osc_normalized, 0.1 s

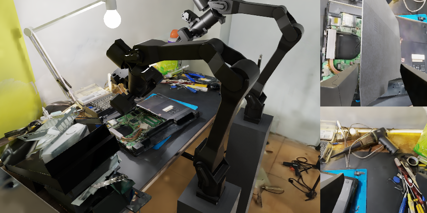R 352 -232 270, 73 1 -68, 0 -100 -2, 86. L 320 139 171, 39 -41 -83, -20 -91 35, 48. Camera -144 737 594, 45 -73 -51, -85 -53 0

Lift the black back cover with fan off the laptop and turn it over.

[0.000, 0.000, 0.000, 0.000, 0.000, 0.000, -1.00, -0.010, -0.044, 0.037, -0.035, 0.006, 0.001, 0.09]
